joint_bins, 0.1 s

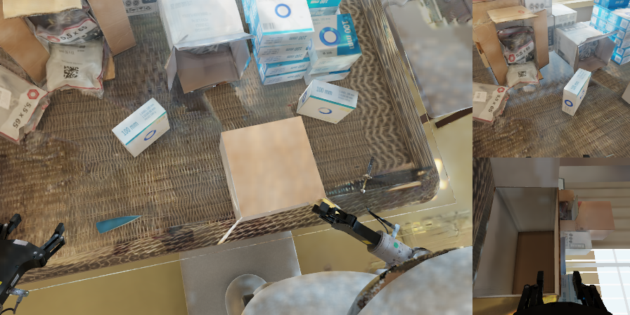R joints -62 17 15 -128 -91 -45 -32, 210 -120 127, 63 77 0, 1 0 100, 40. L joints 78 35 -84 -126 -57 32 -49, 253 443 228, 76 -28 -58, -35 -94 0, 69. Camera 187 171 855, 23 -15 -96, -15 -98 12

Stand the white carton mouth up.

131 128 125 128 129 128 132 144 128 128 128 128 128 128 128 255
